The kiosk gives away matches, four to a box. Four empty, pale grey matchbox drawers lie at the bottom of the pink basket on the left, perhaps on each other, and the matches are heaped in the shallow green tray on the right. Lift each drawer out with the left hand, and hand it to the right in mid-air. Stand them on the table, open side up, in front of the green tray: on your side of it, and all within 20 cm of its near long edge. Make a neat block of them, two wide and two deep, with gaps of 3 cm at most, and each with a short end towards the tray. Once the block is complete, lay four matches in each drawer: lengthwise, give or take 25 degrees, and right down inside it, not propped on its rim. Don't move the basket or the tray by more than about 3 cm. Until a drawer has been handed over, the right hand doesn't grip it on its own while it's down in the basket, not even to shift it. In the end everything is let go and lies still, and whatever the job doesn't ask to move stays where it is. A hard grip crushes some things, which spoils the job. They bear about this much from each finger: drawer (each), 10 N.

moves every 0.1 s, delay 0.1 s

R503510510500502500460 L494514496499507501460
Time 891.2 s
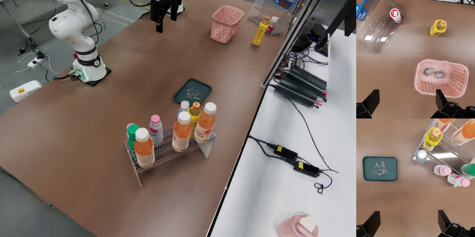C553 R497591418501600502450502413087e401552481 L646588660503600498462500408088e542556708

R507519520500504500460 L488529492498514501460
R511533534500507500460 L480548487496524502460
R513541546499510500460 L470561484495530502460
R511546553499511500460 L461568484493533502463
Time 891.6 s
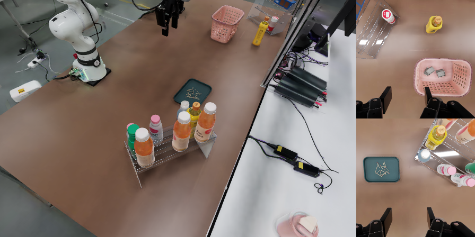C553 R501597423500600503448502415052e401552482 L646597657502600498449499414051e540555709

R507546556498511499469 L456569485492534501471
R503545555498512499480 L454569486491535501483
R502544553498512499495 L454568487491535500500
R501544551498512499500 L455567486491535499500
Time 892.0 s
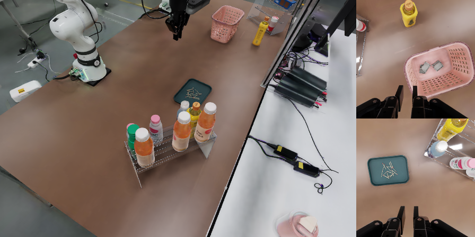C553 R508612439500600503439502421016e399551486 L638618651497600492423493437018e533552712

R503544550498512499500 L457567485491535498500
R504544550498512499500 L458566484490535498500
R505544550498512499500 L459565484490534498500
R506543549498512499500 L460564484489534497500
